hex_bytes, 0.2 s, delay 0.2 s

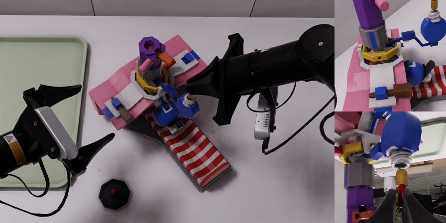R 34 642 352, -79 61 12, -21 -9 -97, 5. L -139 667 314, 75 31 58, 57 15 -81, 98. Camera 864, -1 90 43, 100 1 0

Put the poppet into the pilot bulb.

8187FB81A800800800FFF80080080080080080000E
